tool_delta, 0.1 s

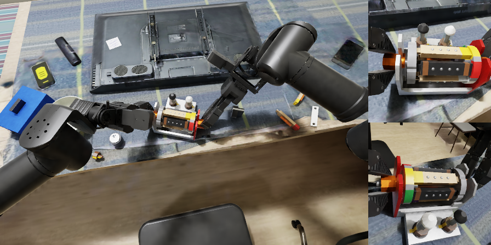R 71 626 264, -53 73 -43, 15 58 80, 29. L -124 625 294, 33 83 45, -16 52 -84, 29. Camera 691, 0 92 39, 100 0 0

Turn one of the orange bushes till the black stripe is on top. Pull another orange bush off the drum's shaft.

R499498501482500491471 L503503499519501506471
